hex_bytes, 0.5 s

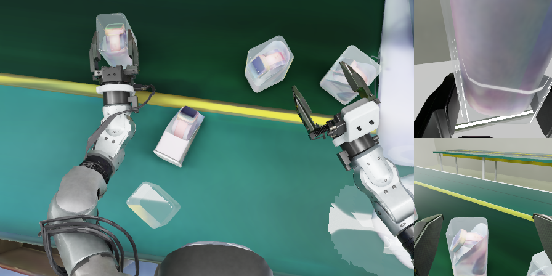R 157 676 199, -45 0 89, 89 2 45, 81. L -205 752 310, -7 -10 99, -100 -3 -8, 54. Camera 874, -4 99 15, 100 4 0

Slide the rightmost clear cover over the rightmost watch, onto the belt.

8008008008008008000028577F97F78008008007CD
